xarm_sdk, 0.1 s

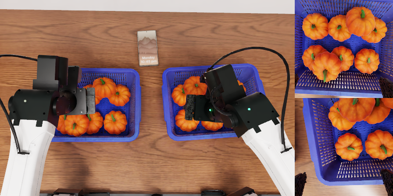R 272 -128 204, 33 16 -93, -1 -99 -17, 83. L 284 230 228, 37 -2 -93, 3 -100 4, 89. Camera 46 35 896, 35 -1 -94, 1 -100 1
right.set_servo_cartesian([271.6, -128.0, 203.9, -169.7, -18.7, -3.9])
right.set_gripper_position(798)
left.set_servo_cartesian([283.8, 229.8, 227.6, 177.8, -21.8, 2.8])
left.set_gripper_position(850)

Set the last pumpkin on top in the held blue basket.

right.set_servo_cartesian([293.3, -176.1, 235.0, -177.2, -21.2, 6.6])
right.set_gripper_position(848)
left.set_servo_cartesian([284.7, 229.3, 224.5, 177.7, -21.3, 2.7])
left.set_gripper_position(849)
